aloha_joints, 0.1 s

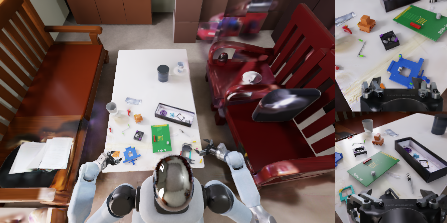R joints -95 42 56 127 31 -35 -40, 377 -227 190, 57 57 -60, 70 -71 -1, 103. L joints 111 -44 -71 -125 -17 33 46, 328 353 138, 56 -32 -77, -65 -75 -16, 68. Camera -90 32 1383, 53 -3 -85, -3 -100 2
[1.936, -0.774, -1.240, -2.187, -0.290, 0.574, 0.805, 0.66, -1.660, 0.733, 0.972, 2.209, 0.537, -0.618, -0.700, 1.00]

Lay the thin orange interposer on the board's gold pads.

[1.954, -0.654, -1.235, -2.136, -0.305, 0.537, 0.816, 0.65, -1.529, 0.597, 0.842, 2.146, 0.621, -0.593, -0.687, 1.00]
